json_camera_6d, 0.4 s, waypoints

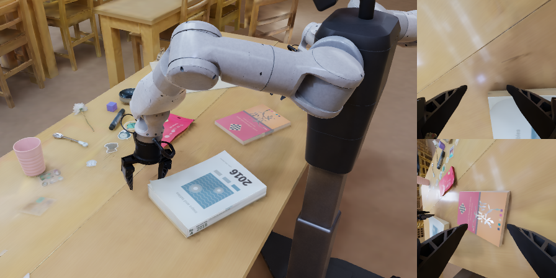R 261 -162 1528, -56 79 26, 59 15 79, 80. L -184 131 1205, -11 86 50, 86 -17 49, 82. Camera 829, 0 -82 -57
{"right": {"position": [0.261, -0.162, 1.528], "rotation": [-0.582, -0.595, 0.554, 0.594, 0.154, 0.789], "gripper": 0.080}, "left": {"position": [-0.184, 0.131, 1.205], "rotation": [-0.501, -0.484, 0.718, 0.858, -0.168, 0.485], "gripper": 0.082}}

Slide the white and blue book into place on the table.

{"right": {"position": [0.261, -0.162, 1.531], "rotation": [-0.559, -0.579, 0.594, 0.627, 0.174, 0.759], "gripper": 0.081}, "left": {"position": [-0.185, 0.135, 1.200], "rotation": [-0.504, -0.473, 0.723, 0.857, -0.164, 0.489], "gripper": 0.082}}
